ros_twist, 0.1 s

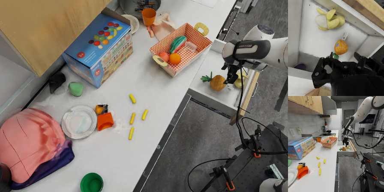R 523 -271 -49, 7 12 -99, -72 69 3, 88. Camera 348 439 906, 34 -29 -89, -65 -76 0

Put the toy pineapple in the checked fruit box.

twist: {linear: {x: 0.012, y: 0.014, z: -0.109}, angular: {x: 0.00, y: 0.00, z: 0.00}}
gripper: {position: 0.088}
